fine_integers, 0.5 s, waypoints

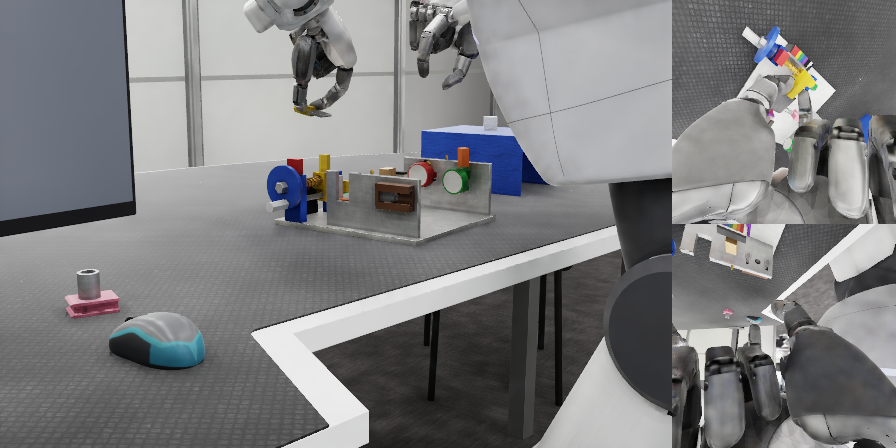R 313 -47 224, -1 44 -90, -31 -85 -42, 30, tips -52 -77 196, -49 -115 196, -28 -79 94, -8 -80 88, 11 -86 81. L 464 63 179, 50 1 -86, 7 -100 3, 10, tips -45 89 186, -45 110 188, -26 85 90, -5 87 85, 13 92 75. Camera -397 926 251, 67 -72 -20, -73 -68 0
31336,-4700,22369,-26531,4173,1074,2988,-5205,-7717,19601,-4925,-11489,19600,-2813,-7879,9424,-754,-8028,8833,1133,-8634,8094,46398,6256,17854,30226,1120,8188,1032,-4473,8908,18635,-4508,10973,18839,-2647,8460,9034,-496,8710,8465,1267,9230,7514

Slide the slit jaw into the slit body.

31784,-5041,22440,-25894,5251,1467,3063,-5191,-7780,19585,-4900,-11419,19580,-2806,-7866,9438,-754,-8029,8833,1133,-8634,8094,44905,4606,19212,30039,43,8180,0,-4474,8901,18638,-4507,10975,18840,-2647,8460,9035,-496,8710,8466,1267,9230,7514
